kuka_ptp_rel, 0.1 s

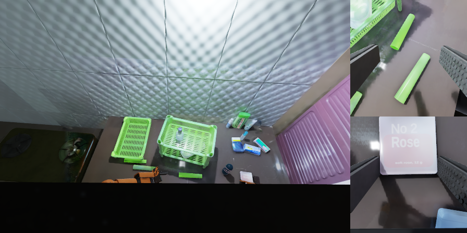R joints 81 -59 -107 -92 14 53 31, 263 -420 9, 41 -6 -91, -16 -99 0, 68. L joints -67 -80 146 -118 1 56 20, 238 30 136, 22 -64 -74, -94 -33 0, 71. Torso joints 197. Base. Camera 57 0 944, 59 0 -81, 1 -100 0

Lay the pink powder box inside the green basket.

R: PTP_REL {A1 -0.18, A2 0.37, A3 0.25, A4 -2.44, A5 0.39, A6 1.74, A7 -0.07}
R: GRIP(61.4)
L: GRIP(72.6)
